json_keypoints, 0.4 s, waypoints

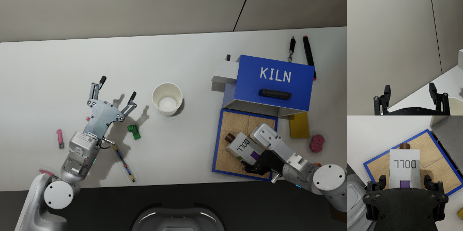R 490 -209 89, 31 38 -87, 78 -63 0, 70. L 624 150 254, 90 -43 5, -41 -89 -20, 70. Camera 444 10 866, 19 1 -98, 1 -100 -1
{"right": {"points": [452.8, -254.7, 193.6, 455.4, -180.5, 89.1, 525.3, -237.5, 89.3]}, "left": {"points": [515.9, 201.1, 248.0, 605.6, 109.6, 244.7, 642.8, 190.0, 262.8]}}

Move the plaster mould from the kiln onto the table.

{"right": {"points": [464.7, -238.0, 159.9, 467.4, -163.6, 55.4, 537.4, -220.7, 55.7]}, "left": {"points": [516.0, 201.1, 248.1, 605.8, 109.6, 244.9, 642.9, 190.0, 262.8]}}
